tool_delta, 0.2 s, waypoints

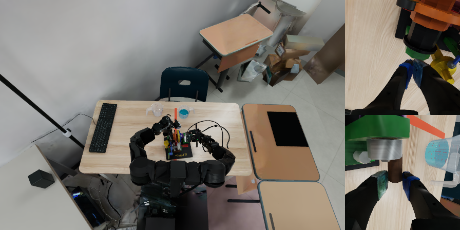R 151 1199 543, -43 69 58, -8 -67 73, 17. L -19 1149 502, 0 100 1, 38 1 -93, 0. Camera 1268, 2 87 50, 100 -2 0

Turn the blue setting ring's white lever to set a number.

R501492500501500500483 L497506510498500498500
